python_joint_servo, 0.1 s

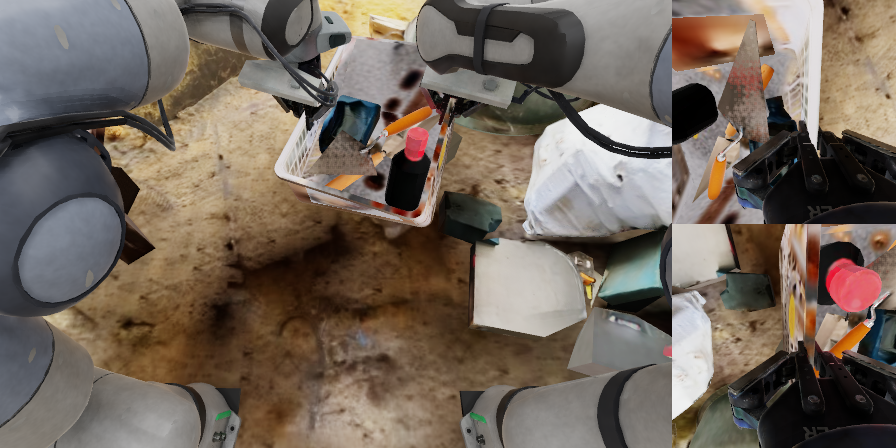R joints 12 0 -1 -120 1 121 29, 535 -192 179, 0 3 -100, 31 95 2, 12. L joints -14 10 -8 -109 0 116 -1, 542 85 163, -7 0 -100, 36 93 -2, 12. Camera 2 3 769, 45 3 -89, 1 -100 -3
right.servo_j([0.215, 0.008, -0.015, -2.098, 0.024, 2.120, 0.506])
right.gripper.move(0.012)
left.servo_j([-0.245, 0.180, -0.143, -1.900, 0.004, 2.031, -0.017])
left.gripper.move(0.012)

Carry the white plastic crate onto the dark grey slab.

right.servo_j([0.176, 0.192, -0.049, -1.841, 0.007, 2.042, 0.443])
right.gripper.move(0.000)
left.servo_j([-0.283, 0.423, -0.136, -1.518, 0.057, 1.880, -0.067])
left.gripper.move(0.000)
